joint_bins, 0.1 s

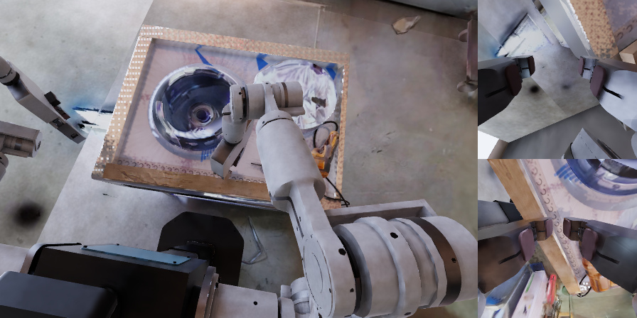R joints 54 96 104 82 0 62 -53, 383 -153 120, -2 5 -100, 92 -40 -4, 33. L joints -149 -73 114 -107 -70 149 -23, 439 445 110, -7 0 -100, -66 -75 5, 102. Torso joints 338. Base. Camera 159 -221 1005, 28 5 -96, 16 -99 0

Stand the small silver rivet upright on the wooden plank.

123 129 117 125 133 126 149 93 128 128 128 128 128 128 128 255 128 128 128 128
